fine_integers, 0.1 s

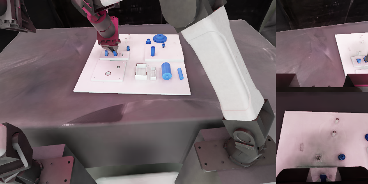R 427 47 35, 61 -15 -78, -15 -99 7, 9. L 357 283 175, 78 -21 -59, -25 -97 1, 26. Camera -137 -2 393, 68 -5 -73, -10 -99 -3
42658,4658,3539,28477,-1818,9959,875,35656,28308,17471,26752,-3360,13569,2623

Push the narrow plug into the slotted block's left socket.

42974,4795,3618,28490,-1936,10066,0,35659,28294,17454,26750,-3361,13563,2637
